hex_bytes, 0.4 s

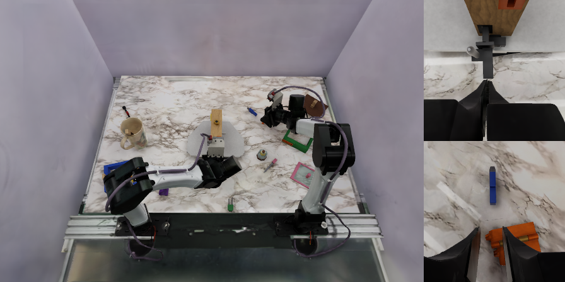R 256 906 649, -58 50 64, 74 -1 68, 29. L 13 890 397, 1 63 78, 100 -1 -1, 0. Camera 951, 1 87 50, 100 -1 0

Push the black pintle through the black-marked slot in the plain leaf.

8038007FE800800800A46849803841800800800FFF
